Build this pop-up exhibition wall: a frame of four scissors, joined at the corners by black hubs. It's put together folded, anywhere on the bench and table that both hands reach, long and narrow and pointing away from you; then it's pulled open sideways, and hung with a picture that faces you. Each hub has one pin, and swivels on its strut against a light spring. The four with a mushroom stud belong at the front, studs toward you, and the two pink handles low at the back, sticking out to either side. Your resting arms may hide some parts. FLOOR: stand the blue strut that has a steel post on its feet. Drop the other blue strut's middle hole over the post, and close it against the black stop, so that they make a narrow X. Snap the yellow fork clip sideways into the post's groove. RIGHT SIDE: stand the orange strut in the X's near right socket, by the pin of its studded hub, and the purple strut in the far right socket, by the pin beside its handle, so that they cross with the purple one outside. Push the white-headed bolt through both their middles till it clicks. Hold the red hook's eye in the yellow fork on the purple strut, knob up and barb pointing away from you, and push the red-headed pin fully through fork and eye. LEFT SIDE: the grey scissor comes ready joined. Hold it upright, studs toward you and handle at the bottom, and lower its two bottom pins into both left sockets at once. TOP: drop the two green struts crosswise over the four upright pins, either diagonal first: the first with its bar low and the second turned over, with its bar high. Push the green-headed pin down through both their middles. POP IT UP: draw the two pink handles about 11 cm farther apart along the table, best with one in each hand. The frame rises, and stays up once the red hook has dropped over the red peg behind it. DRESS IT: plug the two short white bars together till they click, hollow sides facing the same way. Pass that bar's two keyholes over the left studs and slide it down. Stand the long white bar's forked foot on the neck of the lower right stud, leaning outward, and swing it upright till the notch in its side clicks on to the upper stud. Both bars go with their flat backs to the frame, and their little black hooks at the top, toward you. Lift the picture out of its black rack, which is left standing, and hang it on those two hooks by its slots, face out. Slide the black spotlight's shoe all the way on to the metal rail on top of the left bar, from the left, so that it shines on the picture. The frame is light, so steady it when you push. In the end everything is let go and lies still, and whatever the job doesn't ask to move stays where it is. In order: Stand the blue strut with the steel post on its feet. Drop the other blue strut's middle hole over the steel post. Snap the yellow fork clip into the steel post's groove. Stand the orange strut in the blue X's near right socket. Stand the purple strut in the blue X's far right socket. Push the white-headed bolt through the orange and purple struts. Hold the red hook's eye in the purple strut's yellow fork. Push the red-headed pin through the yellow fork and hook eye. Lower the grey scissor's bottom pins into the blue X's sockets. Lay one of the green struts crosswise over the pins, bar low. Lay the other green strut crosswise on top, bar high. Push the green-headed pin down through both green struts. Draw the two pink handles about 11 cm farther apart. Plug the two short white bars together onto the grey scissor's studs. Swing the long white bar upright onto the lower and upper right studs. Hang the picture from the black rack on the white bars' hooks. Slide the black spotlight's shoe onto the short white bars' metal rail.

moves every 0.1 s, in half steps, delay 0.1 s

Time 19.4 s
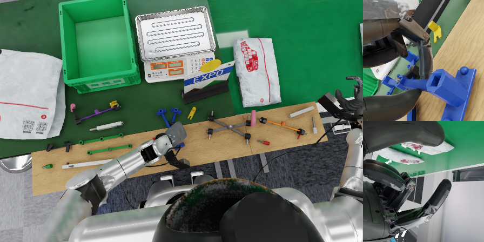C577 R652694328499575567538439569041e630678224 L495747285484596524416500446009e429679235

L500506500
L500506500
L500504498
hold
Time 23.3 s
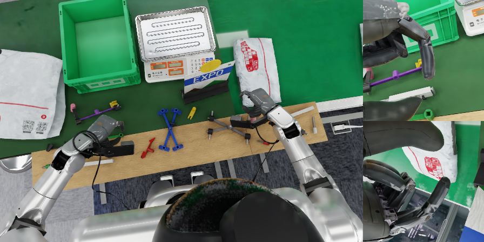C577 R559727321483596524471472592031e612688235 L438710284533594505479512403020e386667204

R367534498487474494500 L420468492488470482500e464460465
R367532498487474494500 L448478494492480487500e474470479
R367530498486474496500e428492574 L464488498497488496500
R383524500490478497500e435486571 L484496496498494498500
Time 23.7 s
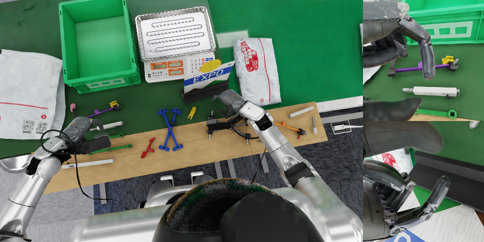C577 R533736319484598509454484587031e598689247 L426705284541591505496508400020e381661199

R401520504493480495500 L494500497
R431512504494486497500
R453502502498492500500
R479500504
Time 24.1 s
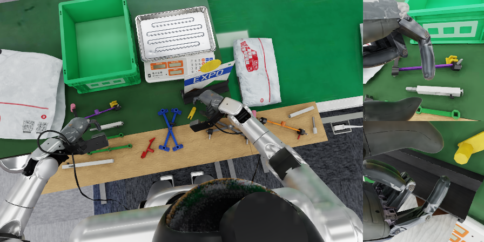C577 R519740319486599504445489583031e589687256 L425705283541591505497507400020e380660198

R490498501e501494510
Re505494509
hold
hold
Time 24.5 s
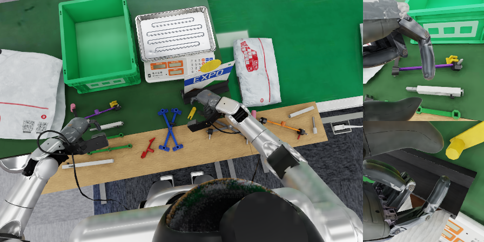C577 R518740319486599504444489582031e587686257 L425705283541591506497508400020e380660198

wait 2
R498508502
R496518501
R492530499498500502491
R490536501500500502491
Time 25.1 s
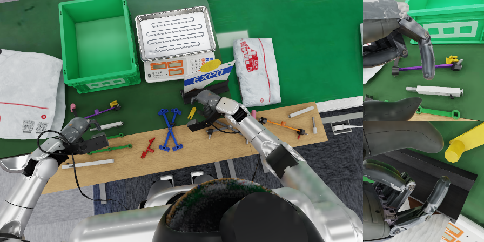C577 R517743320485599504445489583025e585686258 L425705283541591506497508400020e380661198

R490530499500500502495
R490520499
R494512499
R496506500e501494510
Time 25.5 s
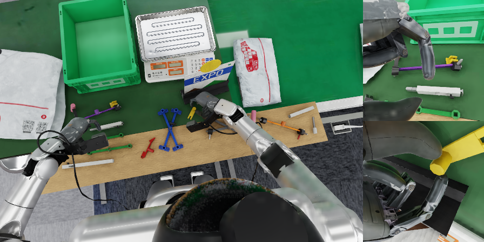C577 R516748320484599504445488583020e581685259 L425705283541591506497508400020e380661198

R498502498500498498482e505494509
R504500502500500498482
R502500502500500500490
R502500500500500500490
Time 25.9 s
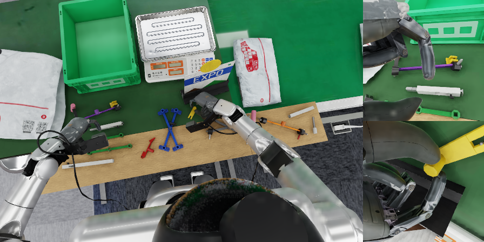C577 R516748320484599504445488582012e581685260 L425705283541591506497508400020e380661198

R500500500500500500490
R500494500
R500490500
R502474500
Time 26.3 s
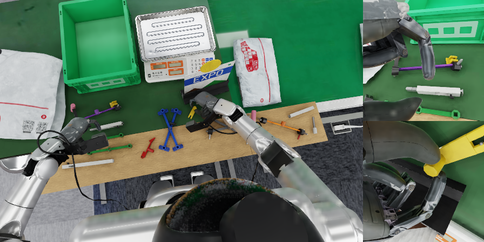C577 R516747320484599504444488582012e583685260 L425705283541591506497508400020e380661198

R502462498
R504464500
R504474500
R504486500
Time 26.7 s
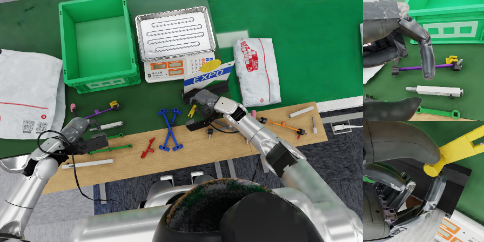C577 R516740320485599503444488582012e586685260 L425705283541591506497508400020e380661198

R502496500
hold
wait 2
R487502492 L516510498
R473502487 L531520494
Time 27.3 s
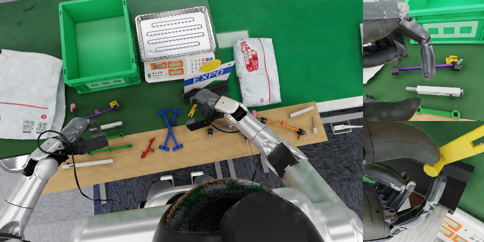C577 R516739320485599504445488582012e587685259 L425705283541591506497508400020e381661198

R443502473500498502490 L564540486502502498500
R424504462500498504490 L585554482504502497500
R421508458 L605566479505502495506
R426510461 L609570479504500497506
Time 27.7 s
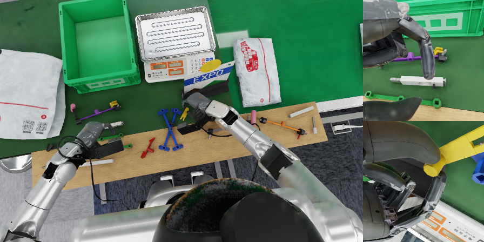C577 R503740314483599504445488583012e580686257 L441715281541591509497512401022e390670197

R447508471 L616570478505500495505
R466504480498498500490 L616570478505502495500
R485504490 L612568477505502495500
R493502495 L607564481505500495500
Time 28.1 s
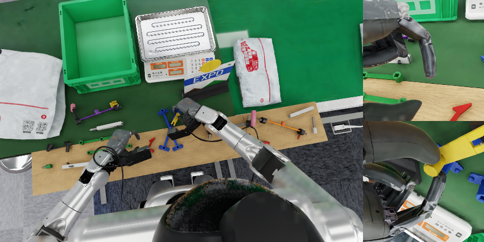C577 R496742310483599503445488583012e574687256 L460728277543589512496515401025e402679196

L591554483
L578544485502502496500
L552528490
L535518494
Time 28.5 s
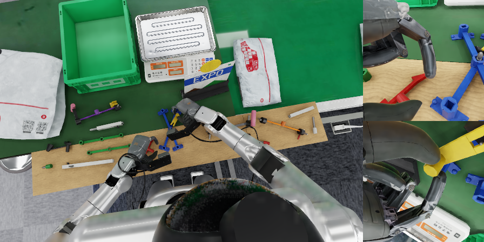C577 R496742310483599502445489583012e574687256 L476739274545588515497518402025e415685197

L516508498
L508502499
hold
hold
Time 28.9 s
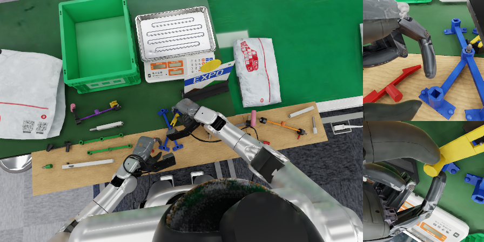C577 R496742310483599503445488582012e574687256 L480740273545588515497518402025e419686198

L504508502
L508516503
L510518503
L510516503502502500500
L507514505
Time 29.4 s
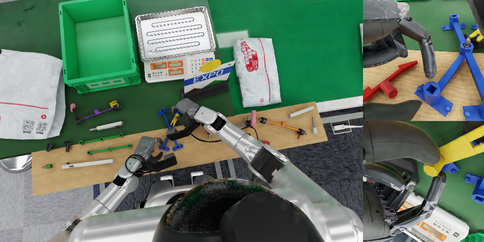C577 R496742310483599503445488582012e574687256 L481744274545588515496519402025e421686199

L505512505
L506510503
L506510503
L506510503
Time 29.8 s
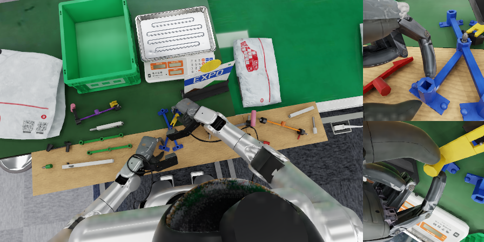C577 R496742310483599503445488582012e574687256 L482746274545588515496519402025e422686200

L506504503500500500473
L504500500500502500473
L502500500500502500485
L500500500500500500485
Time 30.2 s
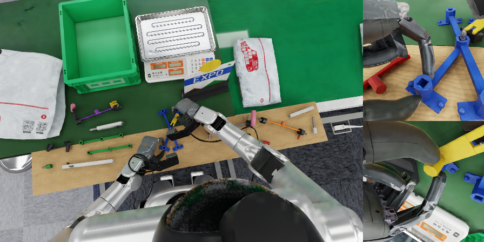C577 R496742310483599503445488582012e574687256 L483747274545588515496519402018e423687201

L500500500500500502485
L500502500
L500504498
hold
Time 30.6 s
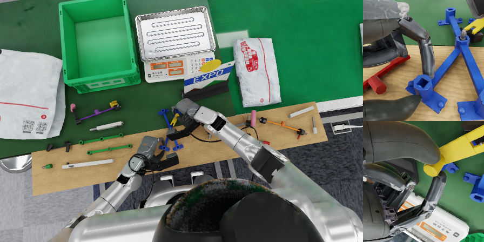C577 R496742310483599503445488582012e574687256 L482747275545588515495519402018e423687201

hold
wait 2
R500498498
hold
R499500494
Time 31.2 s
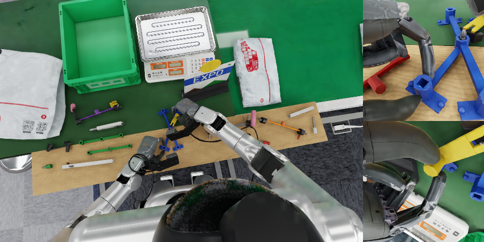C577 R495741310483598503444488582012e574687256 L483747275545588515495519402018e423687201

R499500490
R496500487
R496500487498500500491
R497500492
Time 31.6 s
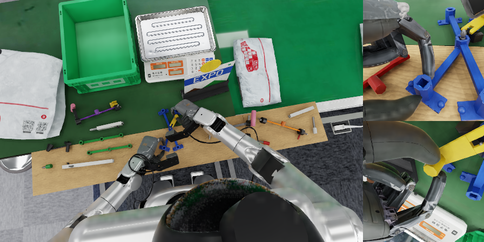C577 R495741308484599502444489582012e574687255 L483747275545588515495519402018e423687201

R497500494
R497504494
R497506494e503498506
R497506494e503496506
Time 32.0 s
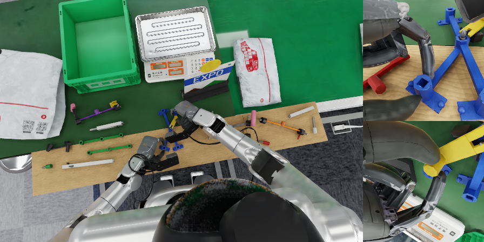C577 R494742306483599501444489582012e574688255 L483747275545588515495519402018e423687201

R500502496
R499502492
R497502490
R494502485
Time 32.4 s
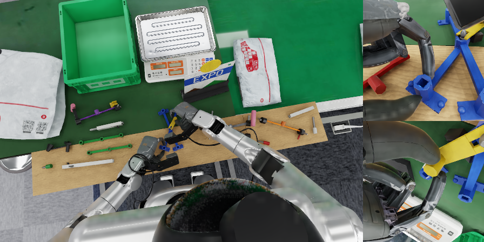C577 R494742306483599502445489583012e574687255 L483747275545588515495519402018e423687201

R494502485
R496500487
R496500487
R497502494
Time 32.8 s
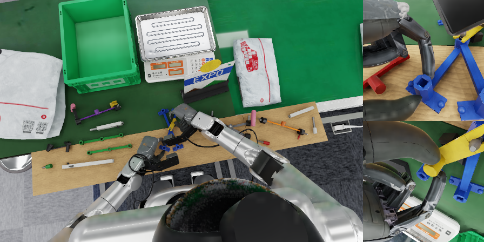C577 R493742304483599502445489582012e574688254 L483747274545588515495519402018e423687201

hold
hold
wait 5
R500500496500500500525 L498502500500500500521
R500500496500500500525 L498502500500500500521
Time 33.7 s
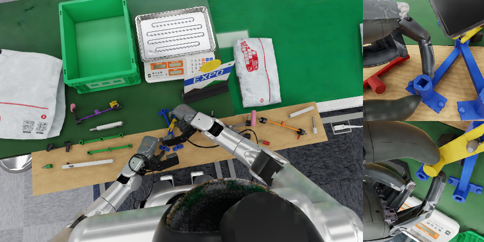C577 R492742304483599502445489583013e574688254 L483747274545588515495519402018e423687201

R500500498498500500518 L498502500500500500515
R502498502500500500505
R501498504
R501498504
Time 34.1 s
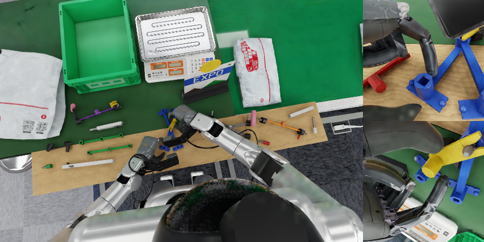C577 R492742303483599502444489582029e574688253 L482748274545588515495519402032e423687201

hold
R502492502 L498494500
R502486500 L494488499
R514468500502502500500 L489480495
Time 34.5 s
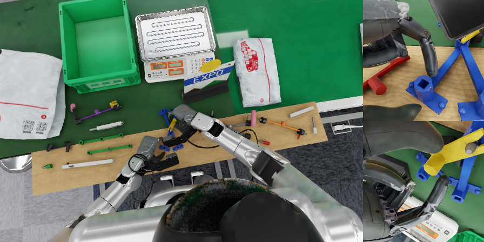C577 R492741303484599502444489582029e577689253 L482746275545588515495520402032e422686200

R527452497502506500500 L483476492
R559442497504512500500 L483478492
R584438492506518503500 L485482494
R608446489510524501500 L491490495
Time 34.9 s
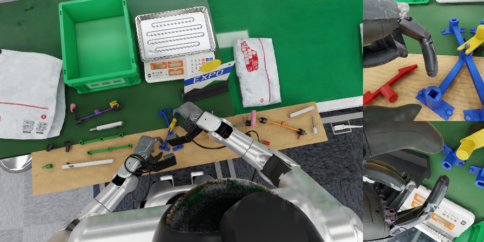C577 R500730303483598506450486585029e586690250 L480741274545588515495520402032e419686199

R621456483510528501500 L494498497
R629466480510530501496 L497502496
R632474478510530501500 L498502498
R632486476510530501500
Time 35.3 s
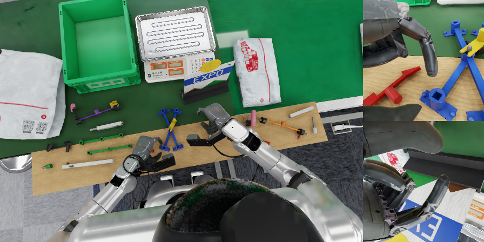C577 R528718301484597520471476593029e607690235 L479740274545588515495520402032e418685198

R634494476508530501500
R634504476508530501500
R634510476510530501500
R634524476508530499500e547462413
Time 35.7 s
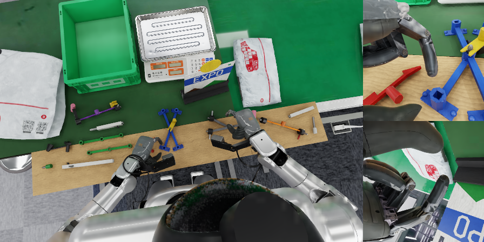C577 R555716299487594532494467594029e622684219 L479741273545588515495519402032e418685198

R634532478508530499500e528466417
R629544480506530501494
R627548483506530501494
R624554491508530499500
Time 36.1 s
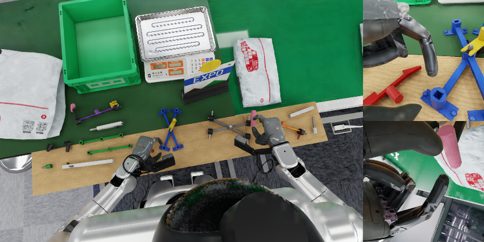C577 R582722297494591542514459590023e627678206 L479741273545588515495519402032e418685198

R620560495508528499500e482506470
R601558500506524501500e470518482
R584554502506524503500
R554538505504516502500
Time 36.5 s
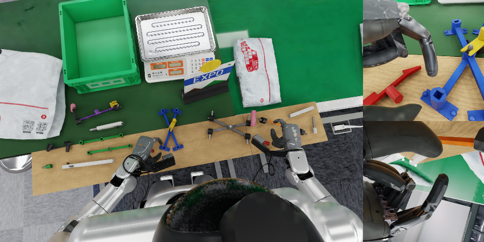C577 R602732297501588547528454584023e625678202 L479741273545588515495519402032e418685198

R530524506502508500500
R511508505
R504502502e487508494
Re487506494
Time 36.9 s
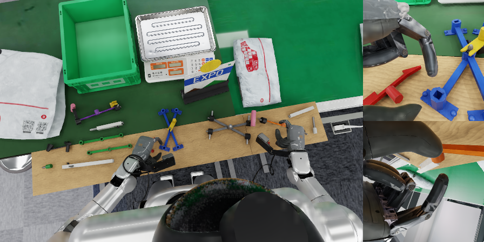C577 R608736298504587549532453582023e623681203 L479741273545588515495519402032e418685198

hold
hold
hold
R498508502
R497512506
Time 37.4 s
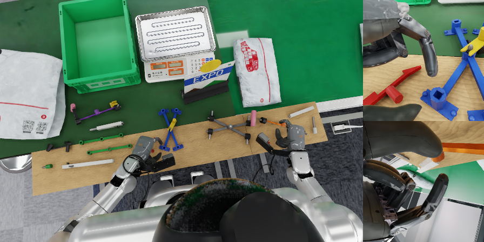C577 R608737298504587548533453582023e621682203 L479741273545588515495519402032e418685198

R497522512
R498528518e466526518
R498528520e462528517
R500524518
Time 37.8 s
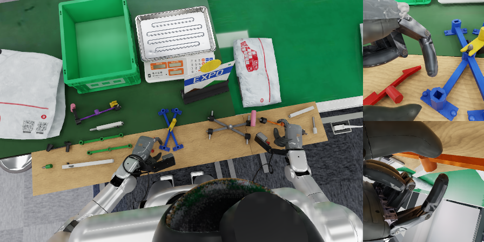C577 R607742300504588548533454582023e617685206 L479741273545588515495519402032e418685198

R498516514
R499508510
R497504506502500500478
R498502502502502500478e488506499
